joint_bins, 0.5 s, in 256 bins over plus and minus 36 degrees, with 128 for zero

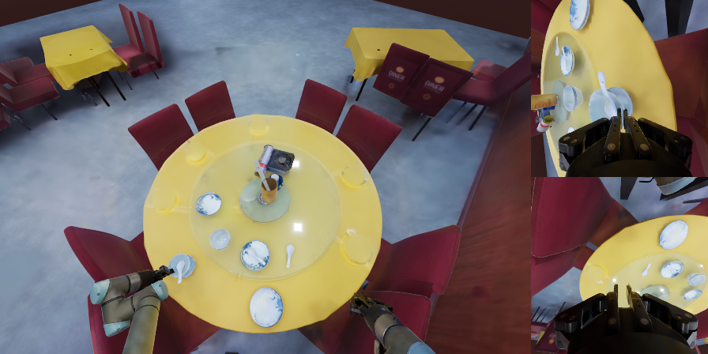R joints 45 -128 111 -95 -71 -41, 369 -303 407, 46 1 -89, -1 100 0, 19. L joints 123 -74 117 -138 -126 -8, 451 512 99, 37 -45 -81, -52 62 -58, 6. Camera 312 24 1224, 55 3 -83, 5 -100 0

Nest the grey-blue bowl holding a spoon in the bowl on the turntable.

128 128 128 128 128 128 57 125 131 130 121 128 125 0
